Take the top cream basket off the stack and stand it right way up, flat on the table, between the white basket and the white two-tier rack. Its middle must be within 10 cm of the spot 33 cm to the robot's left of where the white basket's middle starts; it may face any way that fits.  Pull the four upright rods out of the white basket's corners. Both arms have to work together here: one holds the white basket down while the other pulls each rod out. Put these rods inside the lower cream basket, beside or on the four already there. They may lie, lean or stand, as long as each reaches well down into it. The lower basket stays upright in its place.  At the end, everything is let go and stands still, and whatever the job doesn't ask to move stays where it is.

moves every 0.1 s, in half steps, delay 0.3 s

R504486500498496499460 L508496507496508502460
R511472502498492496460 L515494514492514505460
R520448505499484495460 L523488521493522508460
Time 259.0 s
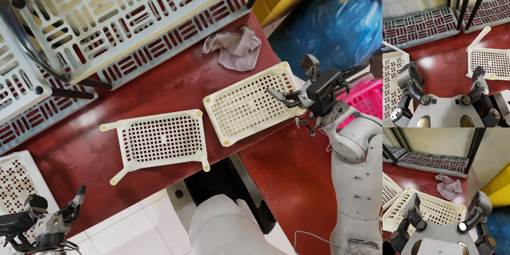C595 R561637279435527571574499568121e610619155 L411632199485558580598495521120e472619095

R523436504498480492471 L528486524491526507460
R525436508499482490483 L523488523491524507463
R525436506496482491494e584452551 L522488522493522508478
R526434507496480491500e586440554 L521490520491522507493
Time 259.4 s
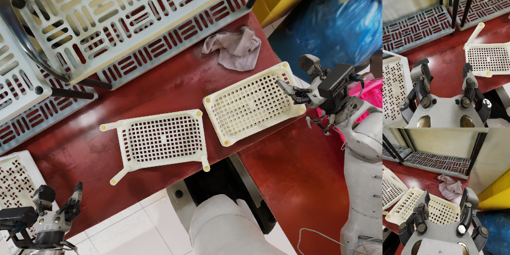C595 R563630279430530565568500574072e617616160 L415631202493562578599499510069e466618095

R529436506497480489500 L522490522490522508500e428476496
R522456506498486492500 L513492517494514506500e437472488
R522456506498486492500 L517494515492516505500
R525444506495482492500 L521494515491520507500
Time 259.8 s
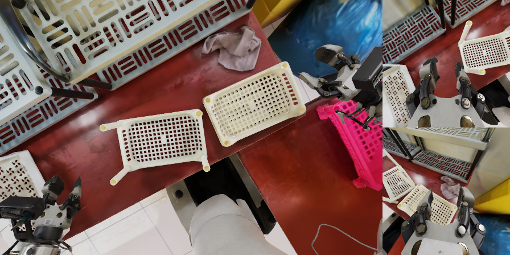C595 R567616280423535553556499583061e632608170 L420629206502567575600504494040e455617096

R530434509496482491500 L523488521493522508500
R521458508498488492500 L515492514495516504500e440464499
R519458507498488492500e526452534 L522490518491520507500e421448504
R523446504495484492500 L534496521484530511500
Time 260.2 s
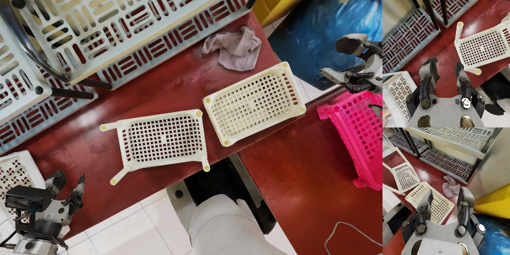C595 R571605280418540542546500589061e642598179 L424628209509571570598507480040e443612096

R516462508499490495500 L542490527486536512500
R508492507 L542488527487536511500e413438551
L545490527486536512500e418434555
Re493516503 L542494523485536514500
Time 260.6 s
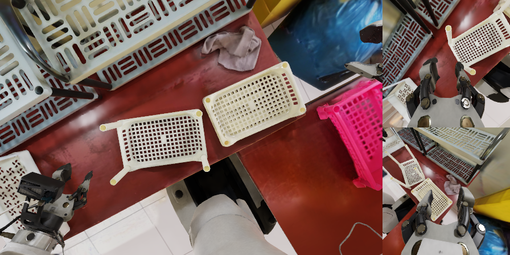C595 R575595281417545533536500593061e647588187 L430626212517577562592510462040e429604100

Re492518505 L549494523486536512500
L553494525487536511500e466476580
L557494525489536510500e471472583
L550496521487536513500
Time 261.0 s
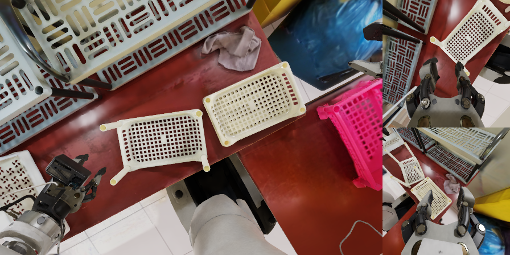C595 R576595281417546532536499593061e647588188 L440626216525585547578511439040e415595113

L558496521488536512500
L560494524489536510500e476448586
Re493516503 L559498522491538511500e482440585
Re491518504 L557498522493538512500
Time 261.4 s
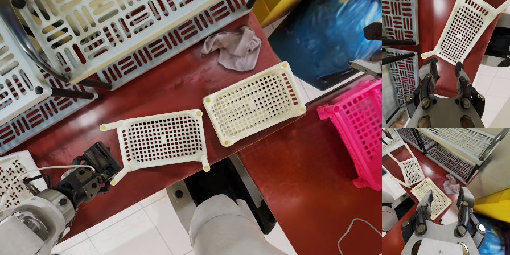C595 R576595281417545532536499593061e646589188 L452626220529591531559508419040e411591129

R500496500 L562500521496538511500
L564500522497538512500
L568502520498538511500e516466578
L568504520501540510500
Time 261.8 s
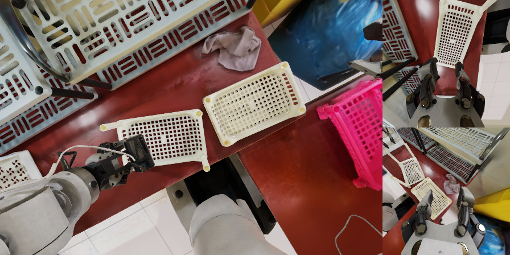C595 R576595281417545532536499593061e645591189 L464626223529594517534506406040e409583146

L569504518505540508500
L569504518506538506500
Re493512503 L569506518508536507500e529474557
Re492514505 L569506518509536505500e528472554
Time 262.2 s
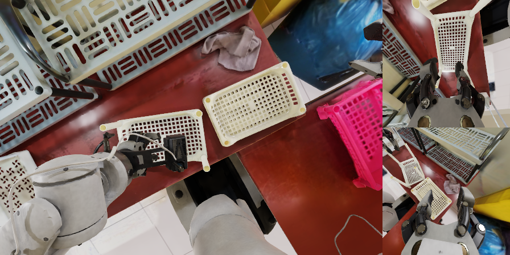C595 R576595281417545532536500593061e645592189 L478627227526596509506507400040e413578162

L564508518510538506500
L567510517511538504500
L566518514510538503500
L548522517511538509500
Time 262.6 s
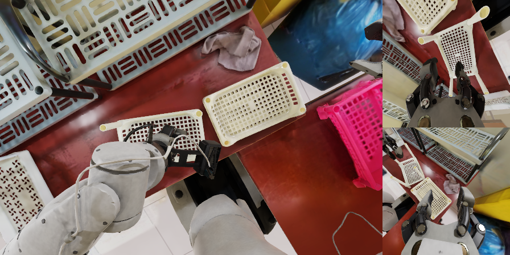C595 R576595281417545532536499593061e644593189 L492628230524597508478513403040e420574173

L539530517511536509500
L540536515511538509500
L535548512510538506500e547470535
L532554510510536506500
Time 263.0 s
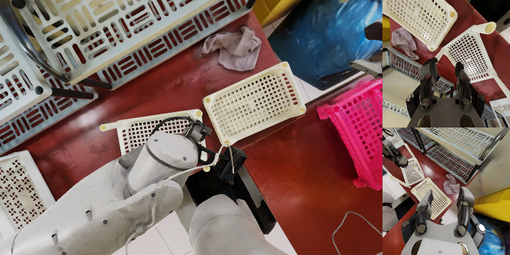C595 R576595281417545532536499593061e644593189 L506632233525596509452520415040e427561183

L523562509510534506500
L524562503505532503500e534506521
L513546498501520503500e531480519
L501532505504516505500
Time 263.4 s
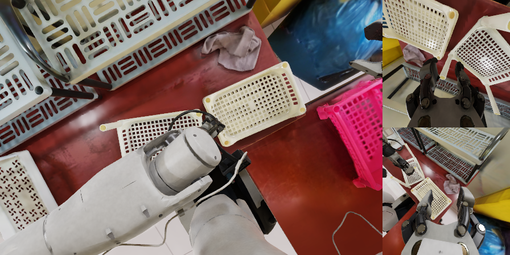C595 R576595281417545532536499593061e644593189 L513641237523597511430525433040e435556190

L502532508505516503500
L505532503503514502500
L506528501503512502500e531472514
L504522500502510501500e534464513
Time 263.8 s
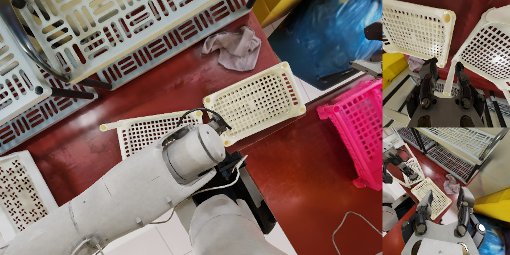C595 R576595281417545532536499593061e644593189 L516651237524597510419525447040e441556193

L494510506502506504500
L496508507503504502500
L502510504503506502500
L502512501e522482506
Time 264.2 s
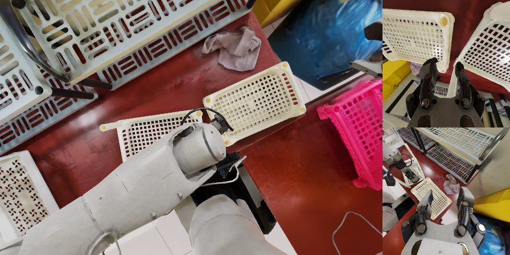C595 R576595281417545532536499593061e644593189 L517656237524597509415526454040e446553195

L502512501502506501500e524480507
L497510505503508502500
L498508503
L499504502
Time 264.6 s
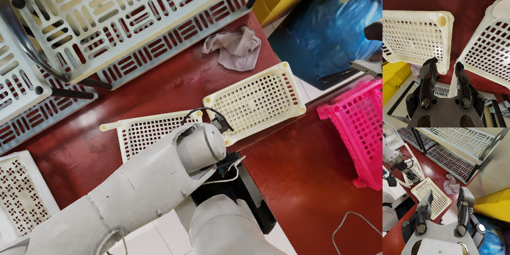C595 R576595281417545532536499593061e644593189 L518658237524597510414526457040e448551196

hold
hold
hold
hold
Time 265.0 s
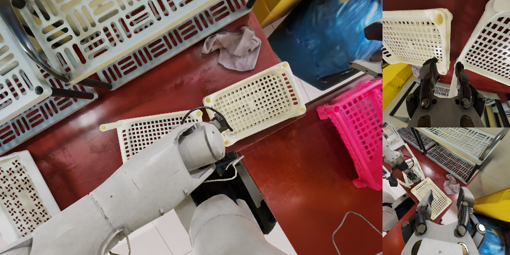C595 R576595281417545532536499593061e644593189 L517659238524597511412526459040e450551197

L507514500
L513528501
L518542501
L520550502
L513538501
L507522500
L503508502500500500460
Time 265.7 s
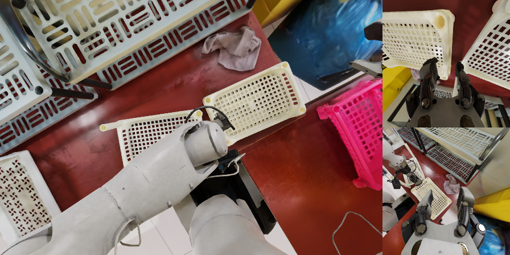C595 R576595281417545532536499593061e644593189 L520665239524597511412526459040e453555198

L502502501500500500460
L500500500500500500474
L500500500500500500488
L500500500500500500488
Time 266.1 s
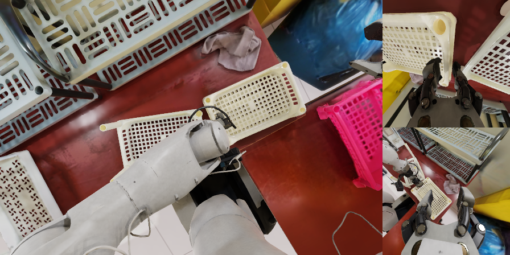C595 R576595281417545532536499593061e644593189 L522669239524597510412526459019e455558198

L500500500500500500488
L500486500
L500470500
L501434503
L500404504
L500404507
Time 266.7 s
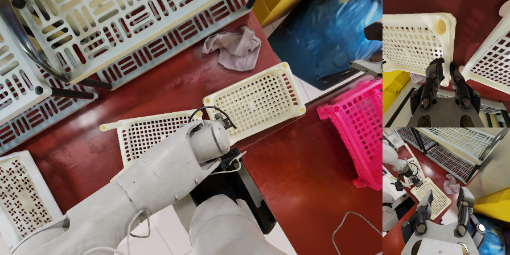C595 R576595281417545532536499593061e644593189 L522668238524597510412526459013e455557198

L501418505
L502454504
L502482504
L500496500
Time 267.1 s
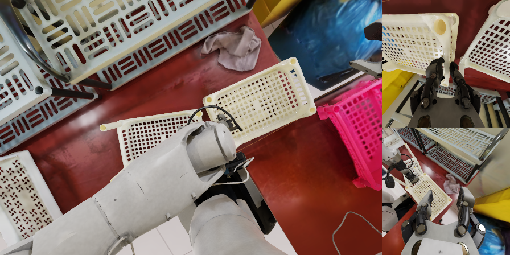C595 R576595281417545532536499593061e644593189 L521652238524597510412526459013e451548197

L500496500
L500496500
L500496500
L500496500
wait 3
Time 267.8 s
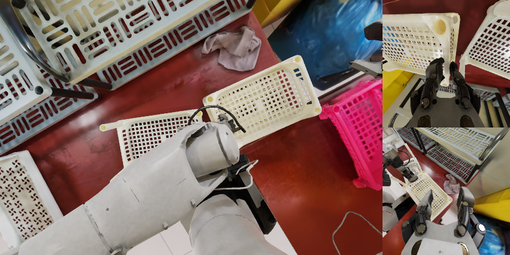C595 R576595281417545532536499593061e644593189 L522648238524597510412526459013e451544196

L501484503
L499468502
L501434503
L502406501e507420481
L487394499e498404468
L463396499505500503490
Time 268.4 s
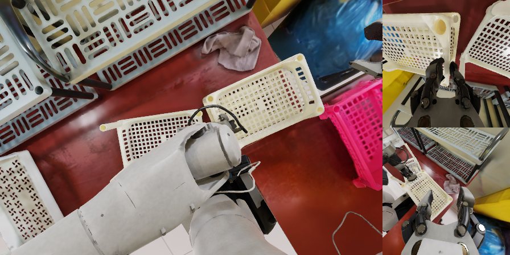C595 R576595281417545532536499593061e644593189 L521644238524597510412526459013e450541195

L444434492502496504490
L437468485502496501490
L431488479500494500490e468458460
L431494479e474458458
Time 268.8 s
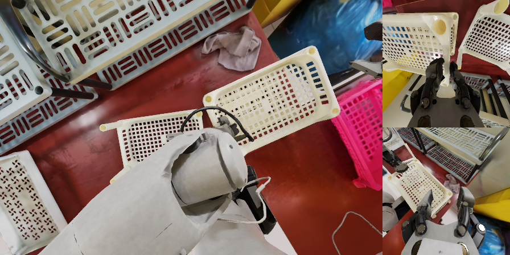C595 R576595281417545532536499593061e644593189 L517624237523597511413526459013e447526189

L425498481501496503490
L425500481499494502490
L430500481500494500490
L430500481500494500490
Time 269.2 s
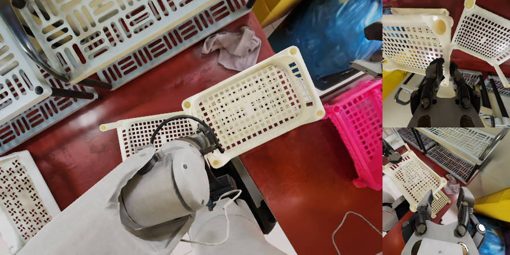C595 R576595281417545532536499593061e644593189 L504621234523597512414526456013e440519181

L429502478500494500490
L428500480500494500490
L429500478500494500490e470490456
L430500481500494500490e473492456
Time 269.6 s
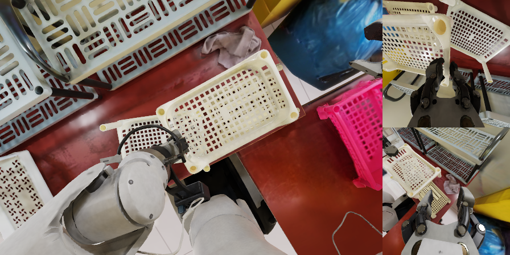C595 R576595281417545532536499593061e644593189 L489621230522597513416526453013e431517172

L428502480499494502490
L430502481500494500490
L431500479500494500490
L428500480500494500490
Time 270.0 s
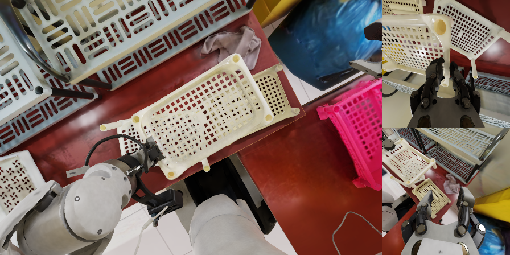C595 R576595281417545532536499593061e644593189 L475621226522597514418526449013e424515163

L430500481500494500490
L431500479498494499490
L431500475498492499490e471516447
L428500476500490500490e470518442
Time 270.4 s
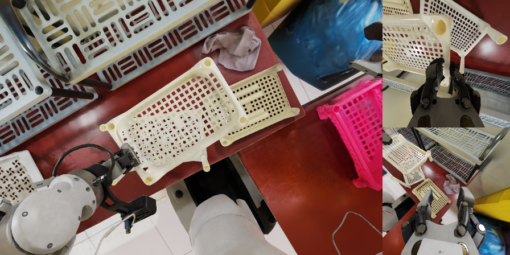C595 R576595281417545532536499593061e644593189 L460621222521597515419526447013e419516154

L432500473501490498490
L438498467500488500490
L439498461500484500490
L441500458500484500490
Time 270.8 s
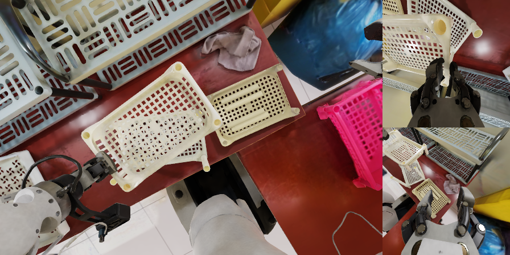C595 R576595281417545532536499593061e644593189 L446621217520597515422525442013e413518143

L444500453500482500490
L449498448500480500490
L452498448501480498490
L457498444501478498490
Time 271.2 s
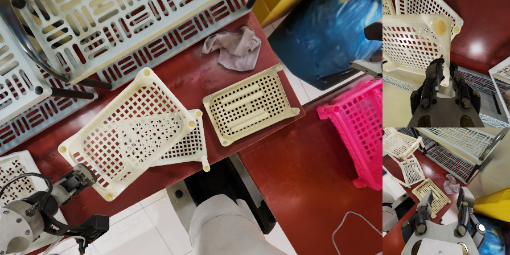C595 R576595281417545532536499593061e644593189 L434621209518597517429525434013e410521130

L461498441500474500490
L467496443501474498490
L470496442501474498490
L471494440503472499490
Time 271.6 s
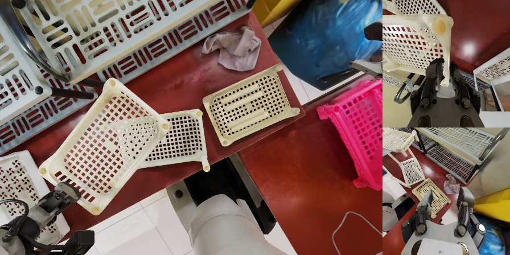C595 R576595281417545532536499593061e644593189 L424621197515597520440525424013e409526113

L469494439502468501490e555428459
L465496434501466503490e563414473
L466504428498464503490
L473506432497462501490
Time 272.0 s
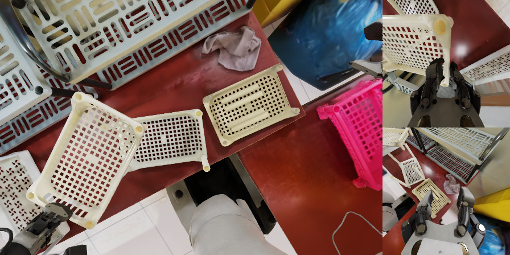C595 R576595281417545532536499593061e644593189 L418621185512596523457526414013e414528098

L481508442498462499490
L485510451500460500490e539464489
L493514461500460500490e530470497
L497518463497462501490
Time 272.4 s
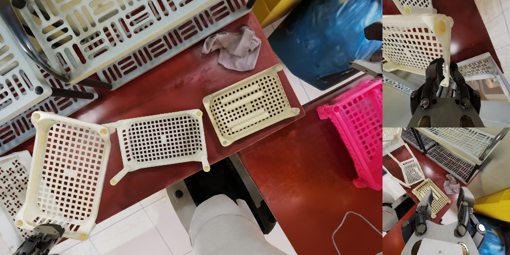C595 R576595281417545532536499593061e644593189 L412621172505597525482526405013e425516093

L504524474498462499490
L503526483500462500490
L504544489500464500490
L504558493500466500490e461520526
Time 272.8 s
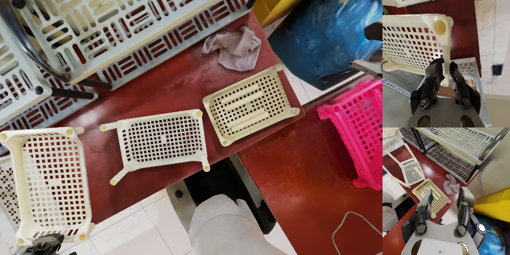C595 R576595281417545532536499593061e644593189 L411624165497597525510526404013e429512091

L508570495499478497490e452528534
L508576495497492498490
L504576498497494498490
L501576498
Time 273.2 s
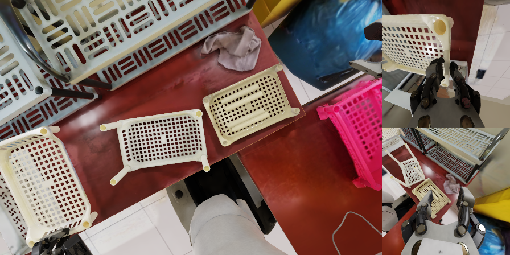C595 R576595281417545532536499593061e644593189 L411633164490596525534527410013e424516093

L500576500e459558522
L501576498499496497490e464560521
L500576496
L499576497
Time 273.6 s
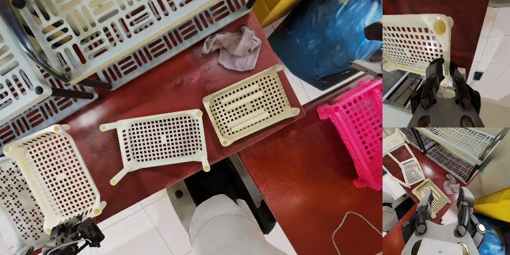C595 R576595281417545532536499593061e644593189 L411648165490597524537526411013e415528097

L499570502
L498546499
L499536497
L498536496
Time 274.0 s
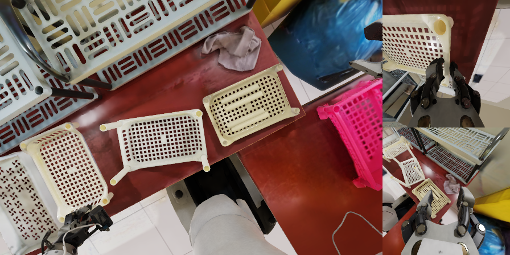C595 R576595281417545532536499593061e644593189 L411663165490597524539526411013e409542099

L500536496
L499530495
L499520495
L499516495
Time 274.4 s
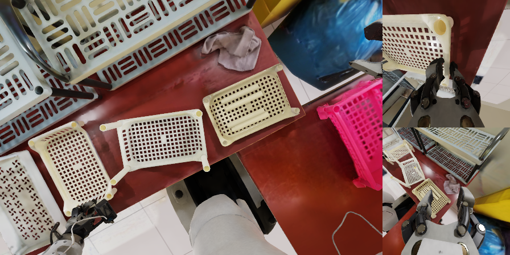C595 R576595281417545532536499593061e644593189 L411671166490597524539526412013e408551098

L499516495
L500518496
L499516495
L500516493
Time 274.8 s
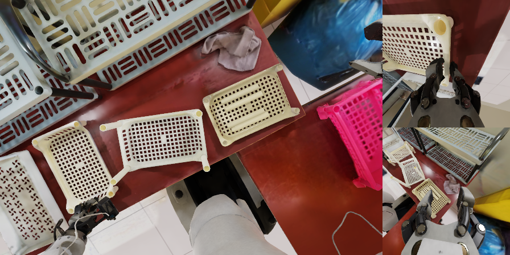C595 R576595281417545532536499593061e644593189 L411674166490597524539526412013e408555098

L500516493
L501510494
L500506496499498502534
L500504496499498502534
